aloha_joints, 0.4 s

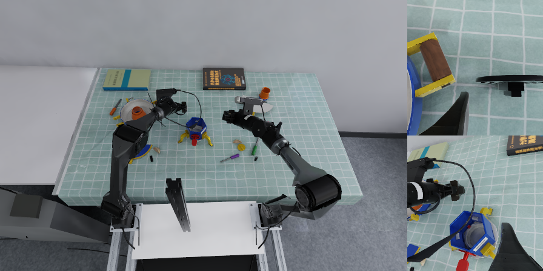R joints 20 76 -51 30 16 -7, 356 -134 245, 72 41 -56, 22 -90 -37, 34. L joints -26 124 -94 31 34 -50, 523 136 72, 58 5 -81, 7 -100 0, 96. Camera -194 -8 968, 52 -2 -85, -1 -100 2
[-0.462, 2.171, -1.637, 0.539, 0.602, -0.875, 0.96, 0.345, 1.326, -0.897, 0.522, 0.280, -0.117, 0.34]

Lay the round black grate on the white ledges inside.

[-0.436, 2.238, -1.706, 0.510, 0.598, -0.839, 0.95, 0.345, 1.326, -0.897, 0.522, 0.280, -0.117, 0.35]
